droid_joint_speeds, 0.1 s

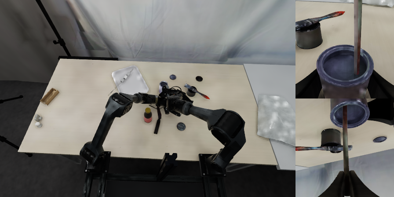R joints 47 103 -62 -60 56 -67, 363 -142 151, 68 -35 -64, 48 87 4, 6. L joints -33 141 -85 68 -54 -35, 367 -129 31, 11 -95 -28, -99 -12 0, 57. Camera -148 30 931, 52 2 -86, 4 -100 0

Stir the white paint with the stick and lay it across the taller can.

[0.04, 0.10, 0.08, -0.40, 0.11, 0.33, 1.00, 0.00, 0.00, 0.00, 0.00, 0.00, 0.00, 0.84]
